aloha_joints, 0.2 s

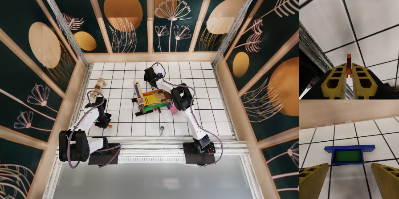R joints 35 143 112 -13 27 29, 570 -24 47, 78 -4 -63, -10 -99 -6, 92. L joints -1 67 35 -59 -1 -69, 154 304 47, -1 1 -100, 93 -38 -1, 7. Camera -182 3 951, 51 1 -86, -1 -100 -1
[-0.015, 1.167, 0.613, -1.024, -0.010, -1.206, 0.07, 0.604, 2.500, 1.961, -0.235, 0.474, 0.503, 0.99]

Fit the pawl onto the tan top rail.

[-0.015, 1.153, 0.626, -1.046, -0.009, -1.206, 0.00, 0.607, 2.498, 1.959, -0.236, 0.473, 0.503, 1.00]
